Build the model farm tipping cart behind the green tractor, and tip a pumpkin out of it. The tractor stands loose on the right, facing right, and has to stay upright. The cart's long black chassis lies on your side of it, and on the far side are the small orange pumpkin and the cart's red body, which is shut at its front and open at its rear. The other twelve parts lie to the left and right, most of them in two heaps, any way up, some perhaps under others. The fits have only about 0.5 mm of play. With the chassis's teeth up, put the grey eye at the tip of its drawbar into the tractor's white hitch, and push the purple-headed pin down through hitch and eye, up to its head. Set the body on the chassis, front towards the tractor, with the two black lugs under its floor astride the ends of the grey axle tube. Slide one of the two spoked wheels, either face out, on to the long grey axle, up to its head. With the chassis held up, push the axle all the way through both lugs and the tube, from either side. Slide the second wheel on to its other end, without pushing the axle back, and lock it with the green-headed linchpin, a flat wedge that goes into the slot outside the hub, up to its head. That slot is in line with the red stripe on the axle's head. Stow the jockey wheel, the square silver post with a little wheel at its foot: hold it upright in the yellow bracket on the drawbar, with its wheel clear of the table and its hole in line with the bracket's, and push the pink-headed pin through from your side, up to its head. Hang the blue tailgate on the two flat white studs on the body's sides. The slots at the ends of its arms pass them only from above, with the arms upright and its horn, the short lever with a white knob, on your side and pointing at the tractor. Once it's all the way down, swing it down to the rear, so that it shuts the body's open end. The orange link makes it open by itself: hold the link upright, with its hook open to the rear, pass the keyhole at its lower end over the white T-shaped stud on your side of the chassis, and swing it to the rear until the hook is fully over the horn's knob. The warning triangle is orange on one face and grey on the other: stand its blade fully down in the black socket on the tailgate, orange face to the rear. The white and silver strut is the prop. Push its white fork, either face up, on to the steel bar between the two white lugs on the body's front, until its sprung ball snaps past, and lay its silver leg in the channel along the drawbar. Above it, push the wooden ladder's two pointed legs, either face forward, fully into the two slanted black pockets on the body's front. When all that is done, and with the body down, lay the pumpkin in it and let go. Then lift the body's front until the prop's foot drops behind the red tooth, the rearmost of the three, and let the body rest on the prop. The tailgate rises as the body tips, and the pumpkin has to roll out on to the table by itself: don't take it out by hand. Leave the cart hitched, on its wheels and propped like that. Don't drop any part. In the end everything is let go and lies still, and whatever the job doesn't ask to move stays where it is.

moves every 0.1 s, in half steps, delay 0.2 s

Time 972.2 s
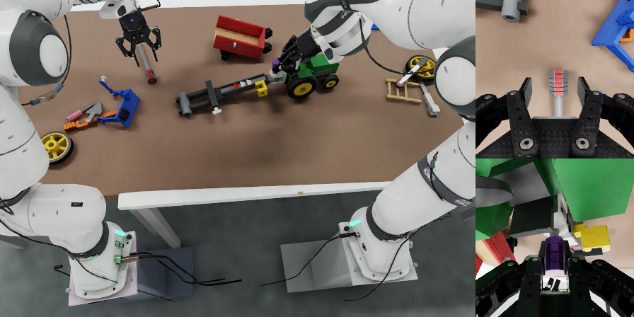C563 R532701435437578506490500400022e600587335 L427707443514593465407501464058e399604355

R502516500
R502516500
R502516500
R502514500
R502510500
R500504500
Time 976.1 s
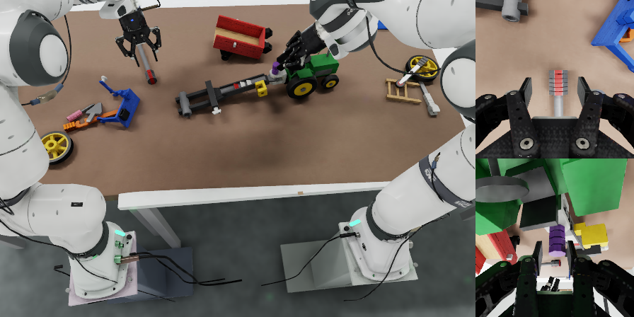C563 R535697435438579506491501400033e602587333 L427707443514593465407501464058e399604355

R481482583499490490500
R476500591497490488500
R471516604497490486500
R469526612497490486500
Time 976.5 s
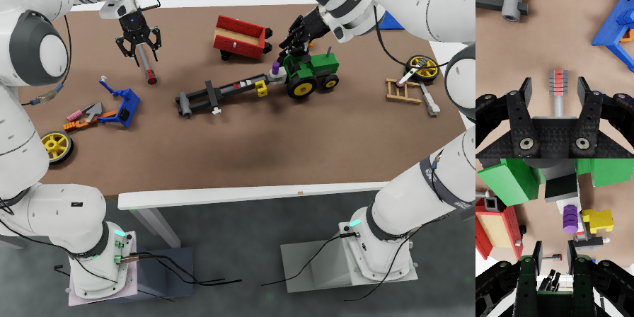C563 R535687443441580505496504400033e602587335 L427707443514593465407501464058e399604355

R467526612497488486500
R467524614497488486500
R466522616497488486500
R467520612497488488500
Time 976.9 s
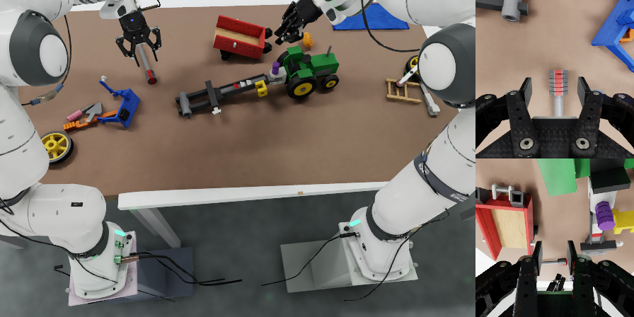C563 R532688456446584502503504400033e596591346 L427707443514593465407501464058e399604355

R465518614497488488500
R465520610497488488500
R470520596497490488500
R470522586497492490500
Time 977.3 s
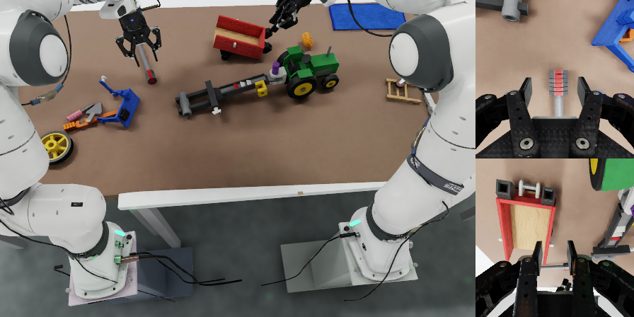C563 R529687467449586499508504400033e591597356 L427707443514593465407501464058e399604355

R473522574499492490500
R476520563499494492500
R476520555499494492500
R479520549498496494500
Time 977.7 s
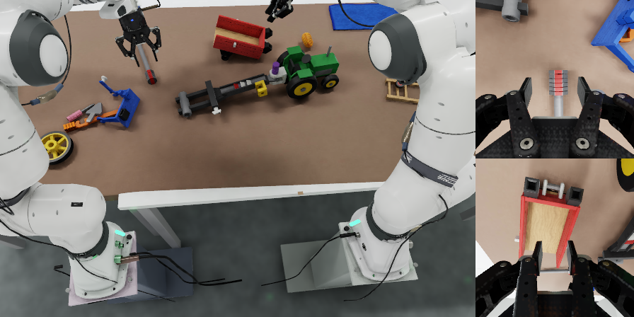C563 R527687479453588497514504401033e587605366 L427707443514593465407501464058e399604355

R479520543498496494500
R482520533
R482520529
R482520529
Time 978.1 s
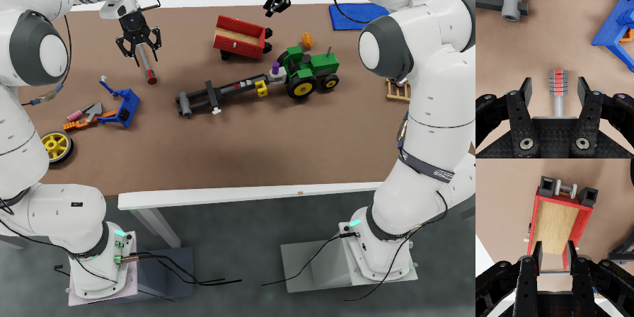C563 R526687483455589496516504401033e586609371 L427707443514593465407501464058e399604355

R482520527496498496500
R484522527496498494500
R482522527496498494500
R482524523
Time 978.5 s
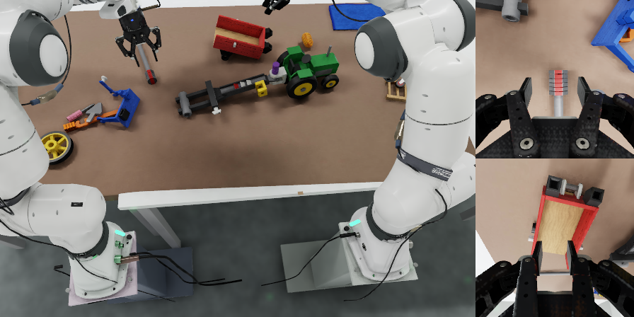C563 R525687485455589496517503401033e585612373 L427707443514593465407501464058e399604355

R483524519
R485524515
R487522511
R487520509
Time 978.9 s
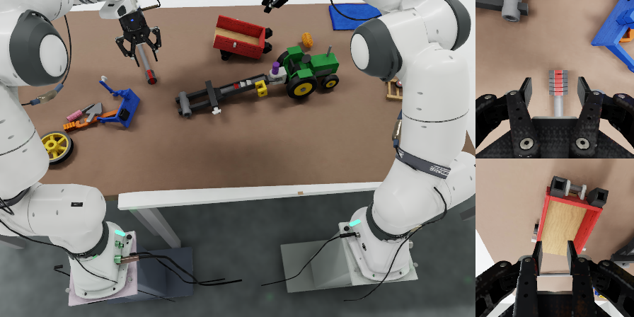C563 R525687487456590495518503402033e585614375 L427707443514593465407501464058e399604355

R487520509
R488520507
R490516507
R492508503
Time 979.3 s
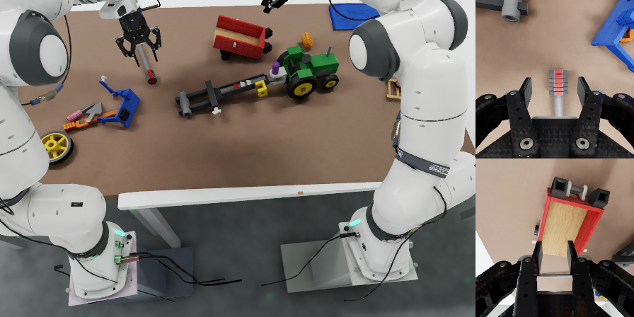C563 R524688488457590494517502402033e584616376 L427707443514593465407501464058e399604355

R492500499
R494494498
R496494496
R500496496
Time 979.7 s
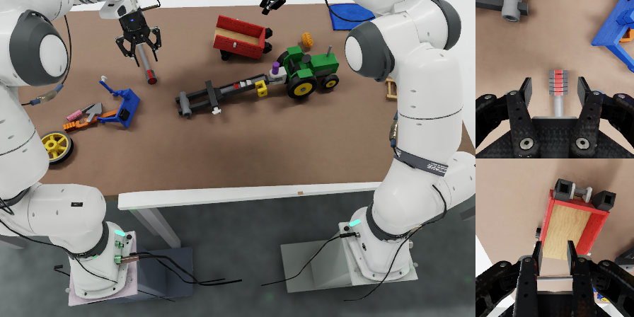C563 R523690489458590494517502402033e583618378 L427707443514593465407501464058e399604355

R502498494
R502500494
R502500494
R502500494
R502500494
R502500494
R497500486500502498500
R491502477501506492500
R479506459499512484500
R466508444500520476500
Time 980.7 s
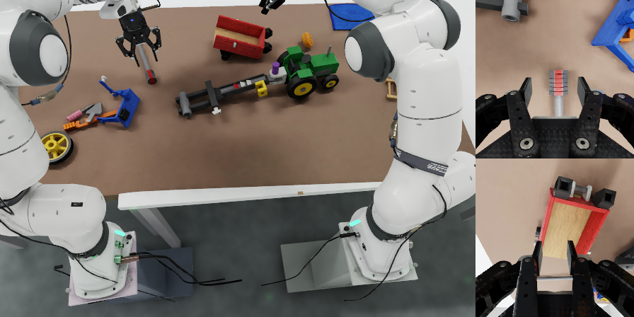C563 R523690489458591494517501402033e583618377 L427707443514593465407501464058e399604355

R456510429502524468500
R455512419502528464500
R457514419504528464500
R463516421504528466500
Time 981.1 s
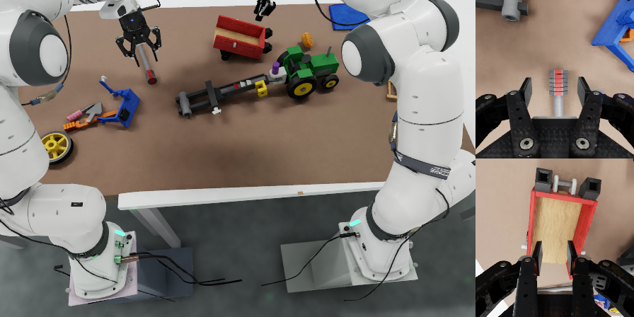C563 R517692481470595495509498400033e579614373 L427707443514593465407501464058e399604355

R478528442506522474500
R489540459505518480500
R501552482505512490500
R508560497504508494500
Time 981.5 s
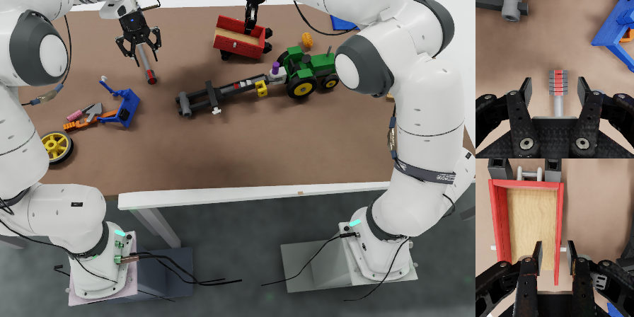C563 R509695469487599499496498400033e573610365 L427707443514593465407501464058e399604355

R512560505504504498500
R509556511
R505542512
R499538514
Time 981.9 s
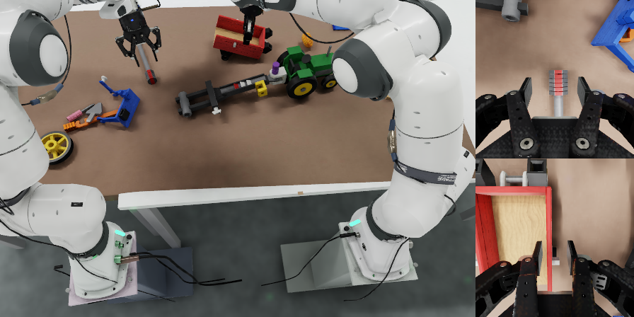C563 R510704466490600499492498400033e571610363 L427707443514593465407501464058e399604355

R495534514
R493532514
R493526514
R491524513
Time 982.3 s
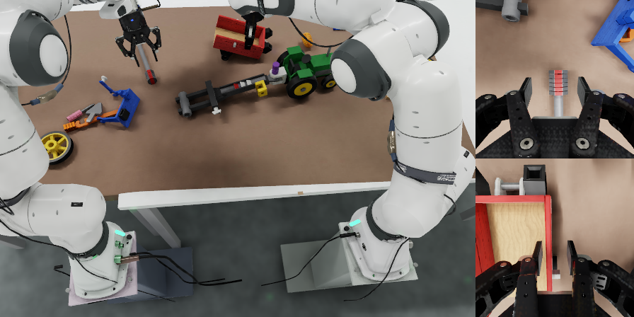C563 R510708466491600499492499400033e571611364 L427707443514593465407501464058e399604355

R491524513
R491524513
R491524513
R491524513
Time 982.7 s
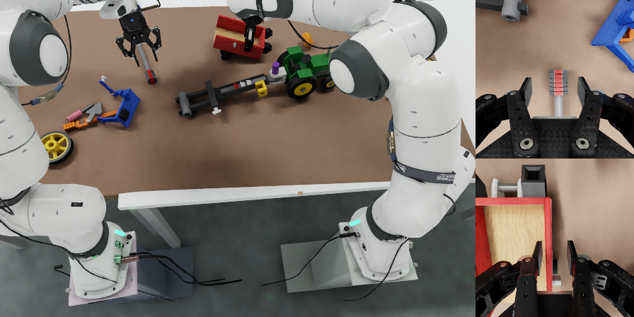C563 R510710466491600500492499400033e570611364 L427707443514593465407501464058e399604355

R491520513
R491516511
R489512511
R489510511
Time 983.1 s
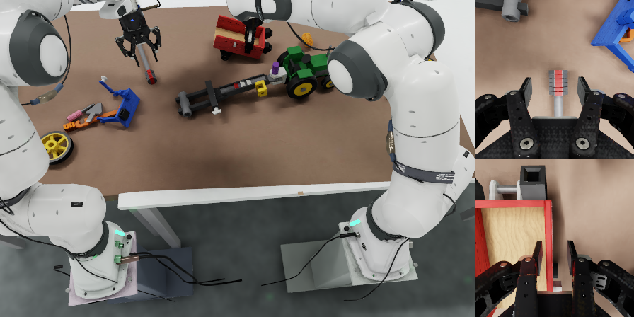C563 R511712466492600500492499400033e570612364 L427707443514593465407501464058e399604355

R489508511
R489510511
R491508509
R493508508
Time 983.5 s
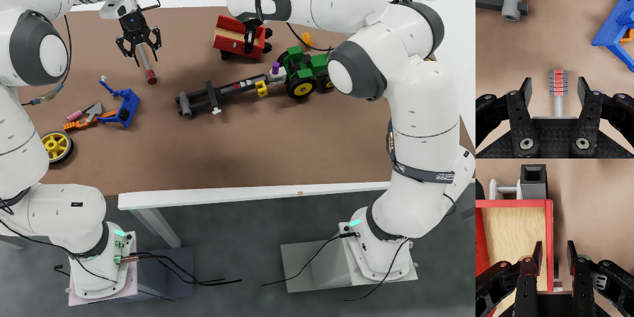C563 R510712467491600500492500400033e570612364 L427707443514593465407501464058e399604355

R494504506
R496500504
R500496504
R500496504
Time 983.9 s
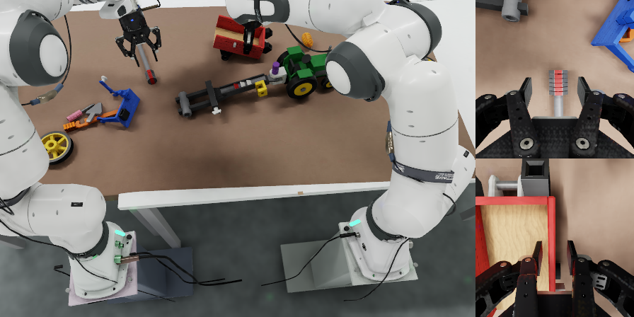C563 R509714467490600501492500400033e569613365 L427707443514593465407501464058e399604355

R502496504
R500496502
hold
hold
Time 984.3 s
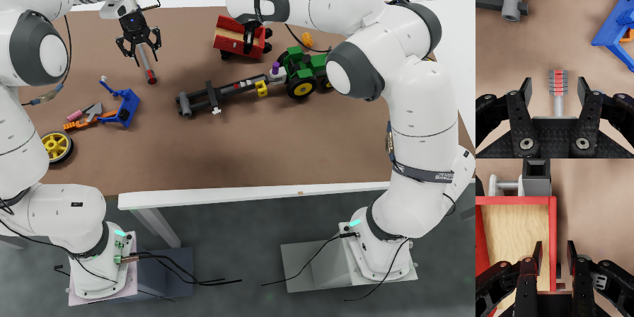C563 R509714468490599501492500400033e569613365 L427707443514593465407501464058e399604355

hold
hold
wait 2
R502500500498502500467
R502500500498502500467
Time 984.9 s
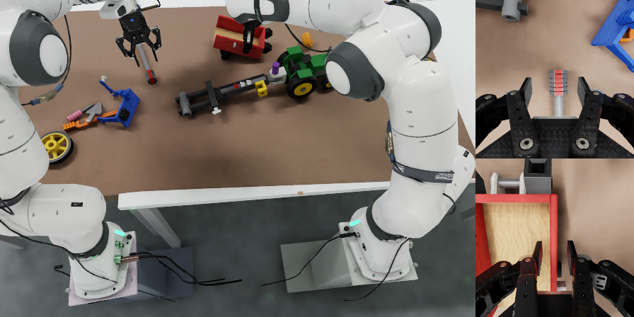C563 R509713468490599501492501400033e569613365 L427707443514593465407501464058e399604355

R502500500498502500468
R500500500498500500484
R500502500500500500491
R500502500500500500491
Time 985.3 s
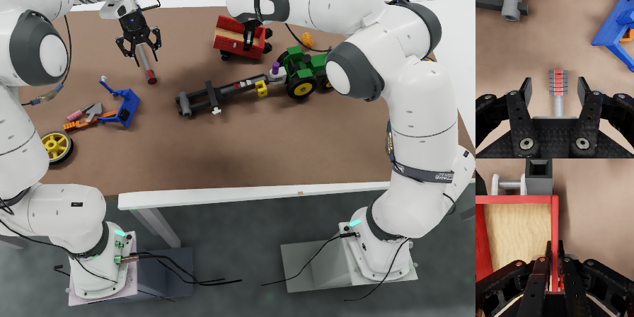C563 R509713468490599501492500400008e569613365 L427707443514593465407501464058e399604355

R500502500500500500491
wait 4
R500494500
R500486500
R500468500
R500450500
R496422496500498498491
R495398492502498496491
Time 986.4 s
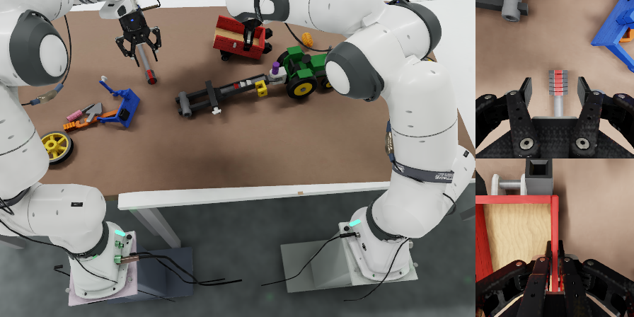C563 R509713467490599500492499400008e569613365 L427707443514593465407501464058e399604355

R489372479505494490491
R488354465507492484491
R478354444509488481491
R469360428509488481491
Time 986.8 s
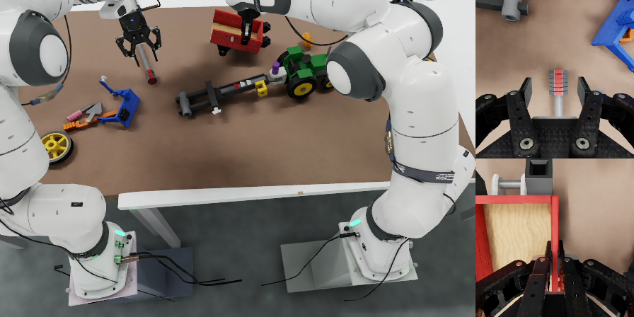C563 R507701465492600498496498400008e569611363 L427707443514593465407501464058e399604355

R463392419509488481491
R465420418509490481491
R473442426509492483491
R475458426509492485491
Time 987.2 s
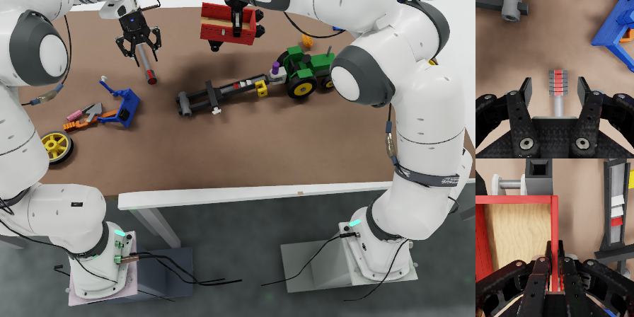C563 R499686454500600500504500400008e568607357 L427707443514593465407501464058e399604355

R475466426509492485491
R475468424509492485491
R473470418509492485491
R471470414507492486491
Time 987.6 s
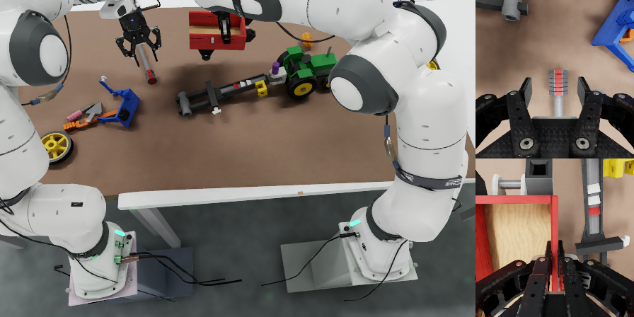C563 R491684443508600501509501400008e565606352 L427707443514593465407501464058e399604355

R473470416507492486491
R475474416507492486491
R475474418509492485491
R475476422509492487491
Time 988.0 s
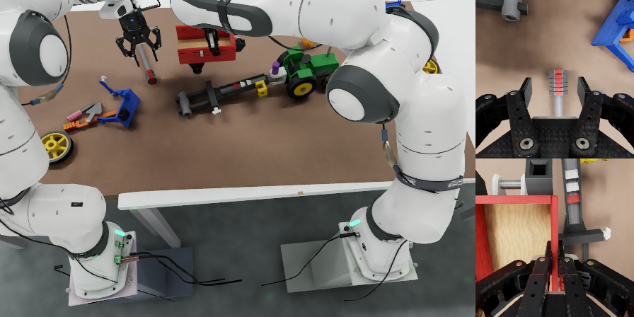C563 R485684432513599502514500401008e563606349 L427707443514593465407501464058e399604355

R473484422509492487491
R471494426509492485491
R474498436509492487491
R475514446509492487491
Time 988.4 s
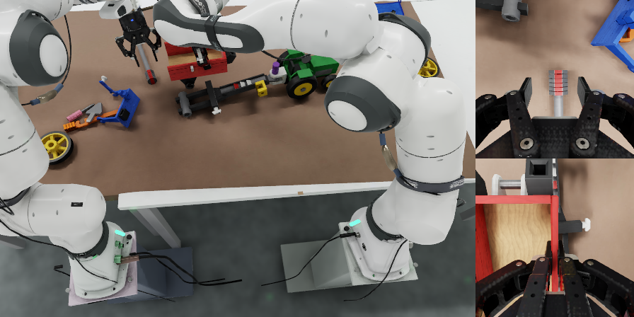C563 R478685417520598503519499402008e560606345 L427707443514593465407501464058e399604355

R477522458509492487491
R486520473509494489491
R491520485509496491491
R494516494510498493491
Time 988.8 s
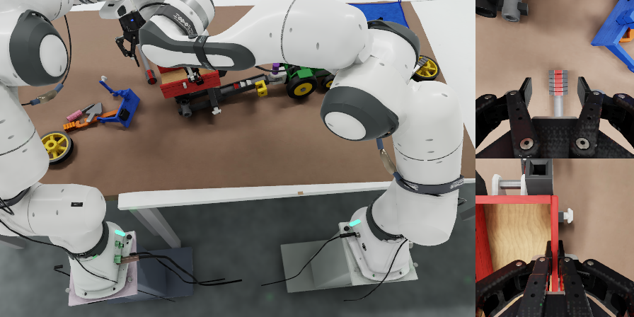C563 R473690408525597503524497403008e557608342 L427707443514593465407501464058e399604355

R496508500510498493491
R498506504510500495491
R499502508510500497491
R501500510510500499491
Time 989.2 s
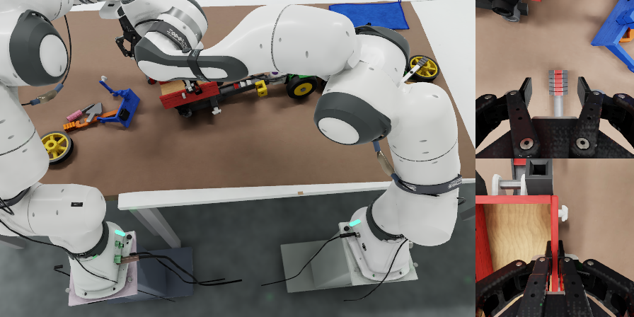C563 R472695405528596503525496403008e555609342 L427707443514593465407501464058e399604355

R501498514510500501491
R501498514512500501491
R501498514512500501491
R503498512512500501491
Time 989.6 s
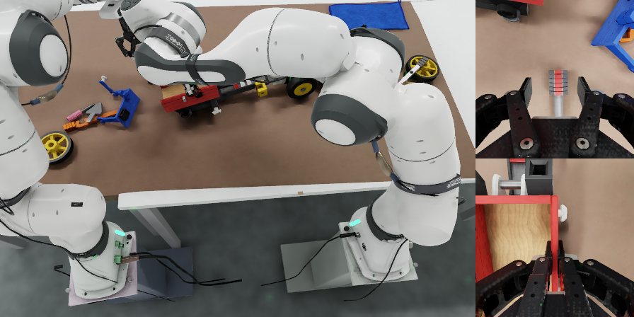C563 R472698405529596503525495403008e554610342 L427707443514593465407501464058e399604355

R505496510510500501491
R507494510510500501491
R507494509510500501491
R507494509510500501491
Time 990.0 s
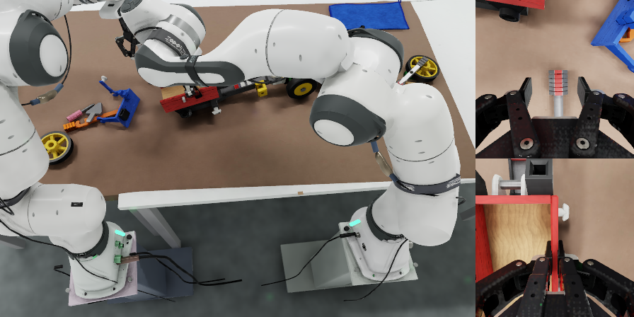C563 R472699405529596504525496403008e553611342 L427707443514593465407501464058e399604355

R507494509510500501491
R507494509510500501491
R508492505508500501491
R506488500
R506484496
R506484496
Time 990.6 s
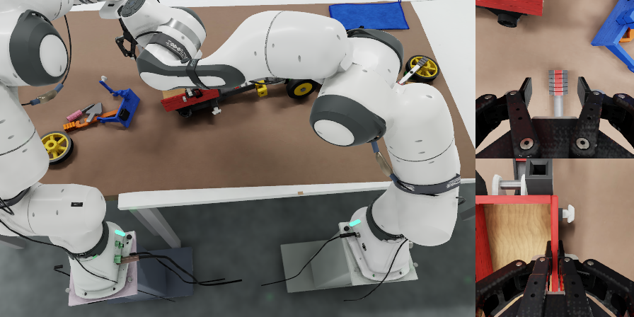C563 R472700407529595507525499403008e553611342 L427707443514593465407501464058e399604355

R506488496
R504494498
hold
R498504502
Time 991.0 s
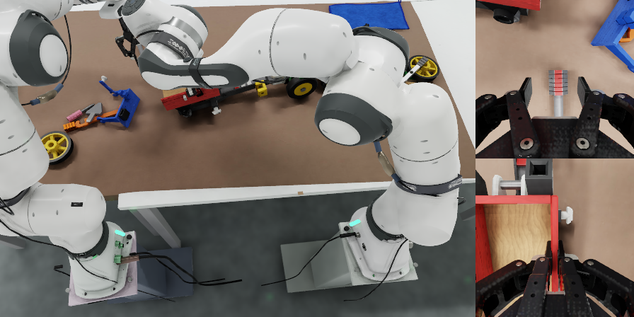C563 R473698406529595508525501403008e555609341 L427707443514593465407501464058e399604355

R496506502
R496504502
R496504504
R496502504
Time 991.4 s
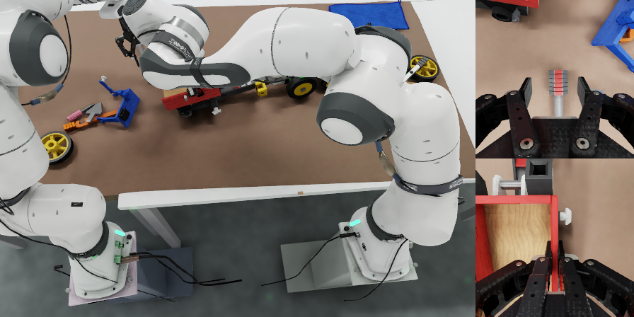C563 R473698406529595508525500403008e555609341 L427707443514593465407501464058e399604355

R496502504
R496502504
R496502504
R496504504
R496504504
R496506506
R494506506
R494504506
R496502506
R496500506
R496498506
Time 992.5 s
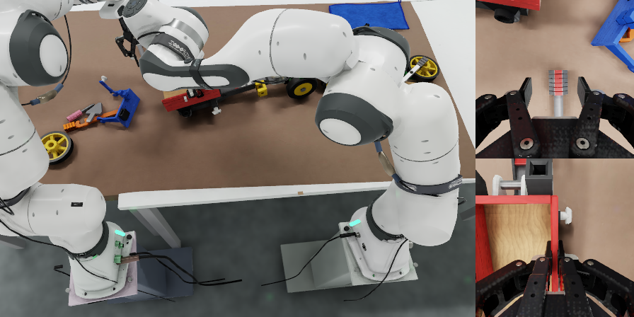C563 R473699406529595508525500403008e555609341 L427707443514593465407501464058e399604355

R496498504
R498498504
hold
hold
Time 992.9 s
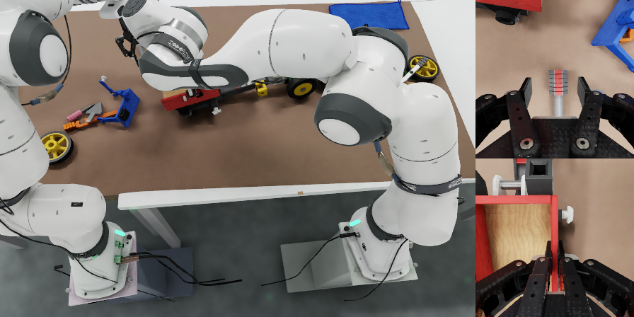C563 R472699407528596508525501403008e554609342 L427707443514593465407501464058e399604355

hold
R502500498
R502498496
R502498496
